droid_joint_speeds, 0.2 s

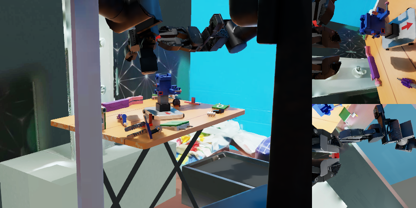R joints -52 -45 84 -70 2 -61 -6, 419 -12 267, 15 99 6, 61 -13 78, 14. L joints -55 67 -101 -133 -113 6 -44, 407 91 205, 78 -42 -46, 44 90 -9, 18. Camera -696 858 311, 78 -60 -20, -61 -79 0

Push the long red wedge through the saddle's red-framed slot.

[0.00, 0.00, 0.00, 0.00, 0.00, 0.00, 0.00, 1.00, 0.02, -0.14, 0.11, -0.11, 0.64, 0.02, -0.45, 0.76]
